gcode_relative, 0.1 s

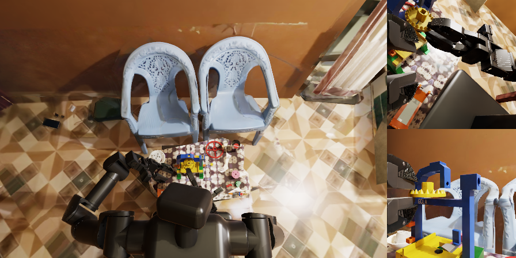R 329 22 209, 89 45 0, 0 0 -100, 13. L 294 132 227, -17 -69 -71, -67 60 -43, 36. Camera 35 -27 1405, 43 2 -90, 2 -100 -1

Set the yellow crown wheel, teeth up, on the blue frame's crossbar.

T1 G91 G1 X2.9 Y0.0 Z0.2 A0.0 B0.0 C0.0 S0.0
T2 G91 G1 X0.0 Y0.0 Z0.0 A0.0 B0.0 C0.0 S36.3
